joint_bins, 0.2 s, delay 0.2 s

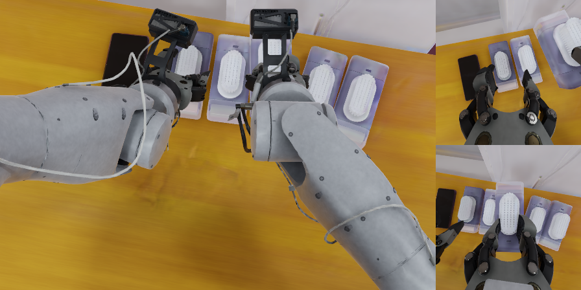R joints -25 -88 26 -59 -44 38 45, 633 30 141, 72 14 -68, 20 -98 1, 34. L joints -25 -78 69 -83 -66 13 20, 611 175 122, 75 -13 -65, -16 -99 0, 55. Camera 228 45 882, 32 6 -95, 20 -98 0

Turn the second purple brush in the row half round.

124 146 127 107 134 101 128 0 121 130 138 120 153 109 132 119
